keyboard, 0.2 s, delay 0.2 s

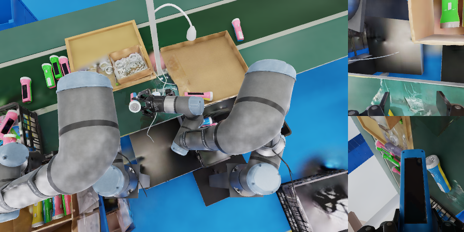R -190 756 350, -92 34 20, 12 72 -69, 43. L -535 836 111, 31 92 24, -89 37 -25, 64. Camera 954, -1 94 35, 100 1 0

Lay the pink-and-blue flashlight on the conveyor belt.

R> x40 L> a4 r7 s25 k3 q1 j3 x1
